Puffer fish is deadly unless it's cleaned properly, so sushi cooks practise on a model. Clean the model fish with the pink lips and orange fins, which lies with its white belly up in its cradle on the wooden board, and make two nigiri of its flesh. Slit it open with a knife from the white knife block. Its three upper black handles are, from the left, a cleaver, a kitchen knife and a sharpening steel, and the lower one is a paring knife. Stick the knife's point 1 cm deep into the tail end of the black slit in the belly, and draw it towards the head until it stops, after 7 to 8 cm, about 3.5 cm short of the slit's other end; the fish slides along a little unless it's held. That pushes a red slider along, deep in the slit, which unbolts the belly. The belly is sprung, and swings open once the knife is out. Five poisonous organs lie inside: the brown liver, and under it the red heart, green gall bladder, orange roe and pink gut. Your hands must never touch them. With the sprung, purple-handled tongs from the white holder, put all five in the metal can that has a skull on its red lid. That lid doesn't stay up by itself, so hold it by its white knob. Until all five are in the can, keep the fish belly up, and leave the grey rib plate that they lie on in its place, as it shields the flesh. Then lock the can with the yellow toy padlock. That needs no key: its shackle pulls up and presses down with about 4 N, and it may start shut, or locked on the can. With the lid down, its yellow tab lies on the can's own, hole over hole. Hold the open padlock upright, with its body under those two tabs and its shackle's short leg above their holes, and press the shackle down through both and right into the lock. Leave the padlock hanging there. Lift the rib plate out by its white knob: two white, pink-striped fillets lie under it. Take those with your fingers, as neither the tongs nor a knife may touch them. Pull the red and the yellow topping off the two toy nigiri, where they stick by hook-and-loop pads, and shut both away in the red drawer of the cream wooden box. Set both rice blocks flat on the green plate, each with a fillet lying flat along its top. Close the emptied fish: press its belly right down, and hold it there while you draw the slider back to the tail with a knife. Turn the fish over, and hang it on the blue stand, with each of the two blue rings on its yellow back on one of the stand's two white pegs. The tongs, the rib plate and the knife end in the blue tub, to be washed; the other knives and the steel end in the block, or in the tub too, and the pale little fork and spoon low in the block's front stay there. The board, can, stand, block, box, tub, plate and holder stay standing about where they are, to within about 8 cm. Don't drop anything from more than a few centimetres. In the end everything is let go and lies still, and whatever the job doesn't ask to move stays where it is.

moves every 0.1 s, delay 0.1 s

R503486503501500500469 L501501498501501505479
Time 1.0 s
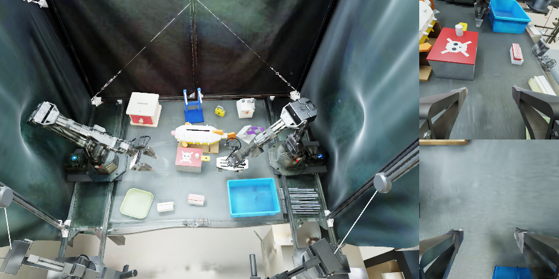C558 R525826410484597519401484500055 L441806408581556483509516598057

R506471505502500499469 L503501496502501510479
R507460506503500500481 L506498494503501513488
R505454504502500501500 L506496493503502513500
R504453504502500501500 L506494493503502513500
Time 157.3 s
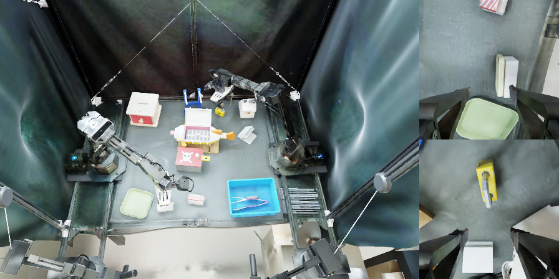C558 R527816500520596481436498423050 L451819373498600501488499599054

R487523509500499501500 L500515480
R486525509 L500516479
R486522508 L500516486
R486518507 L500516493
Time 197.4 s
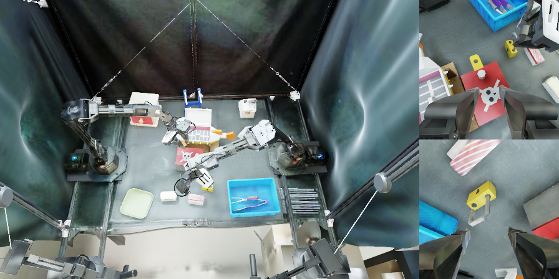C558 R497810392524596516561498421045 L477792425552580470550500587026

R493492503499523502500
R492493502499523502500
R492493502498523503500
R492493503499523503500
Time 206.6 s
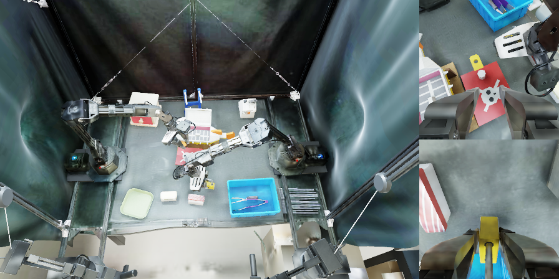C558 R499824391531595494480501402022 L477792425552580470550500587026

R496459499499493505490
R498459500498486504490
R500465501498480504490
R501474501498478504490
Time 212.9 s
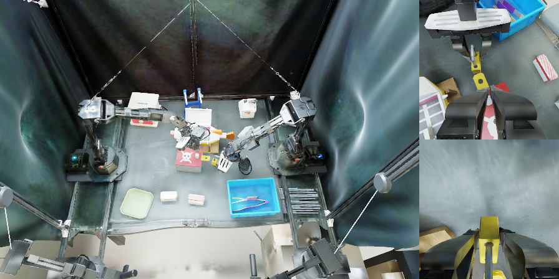C558 R516825417476596512541499591022 L492797421552580470549501587000

R497498502
R497498502
R497498502 L501498499
R497499501 L501498499
R497498502
R497499501
R497498501
R497499501
R497499501
R497499501
R497498501
R497499501
R497499501
R495498502499499501490
R493498504
R490499505
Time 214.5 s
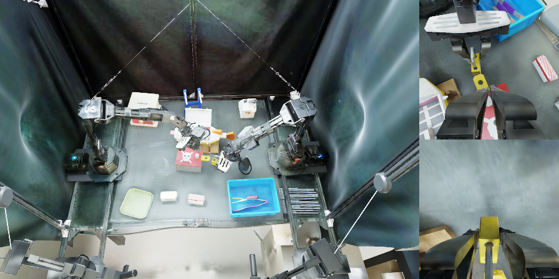C558 R515825418476596512540499592022 L492797421552580470549500587000

R488498503
R486498501
R486498501
R486498501
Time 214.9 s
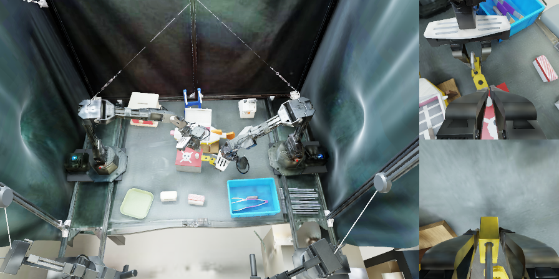C558 R512825419476596511540499592022 L492797421552580470549500587000

R487498501
R489497501
R490497500
R491498501
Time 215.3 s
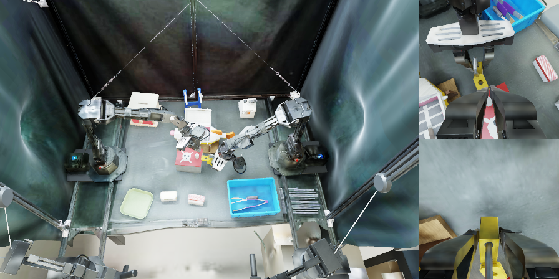C558 R509825419476596511540499592022 L492797421552580470549500587000

R490498501
R491498501
R491498501
R491498501
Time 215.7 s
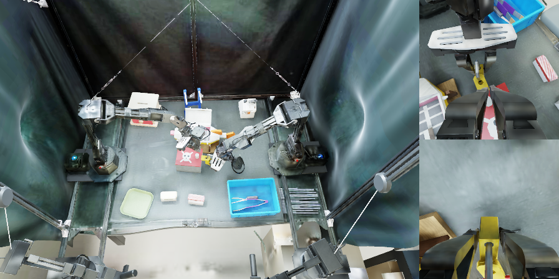C558 R507825419476596511540499592022 L492797421552580470549500587000

R492497501
R493497501
R496497501
R496497501
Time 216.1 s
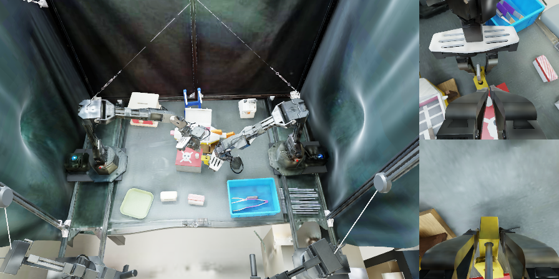C558 R506825419476596511540499592022 L492797421552580470549500587000

R496497500
R496496501
R497497501
R497498501
R496497500
R496497501
R496497500
R496497501
R497497501
R497498501
R497498501
R497498500
R498498500
R497497500
R498498500
R498498500
R498498500
R498498499
R498498499
R497498500
R498498500
R498498500
R499500500 L507503500499500497500
R498501500 L515504501497500494500
R499502500 L519510501496500493500
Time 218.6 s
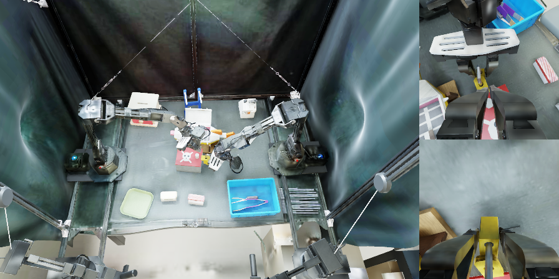C558 R505825419475596511540500592022 L494797420555577468550500586000

R500503500 L518511502496499494500
R501503500 L513509505497498496500
R501503501 L509509505498498498500
R502505501 L507509505
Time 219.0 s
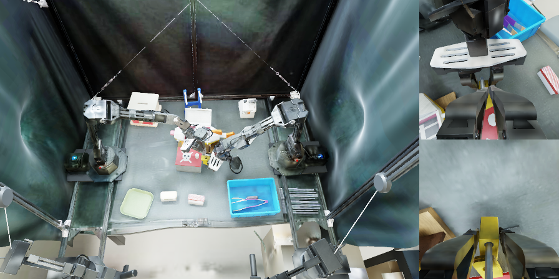C558 R505825419475596511540500592022 L499799419559573465550500586000

R502505501 L506510505499499499500
R503504501 L503508504
R504504502 L503505506
R504504501 L502506505
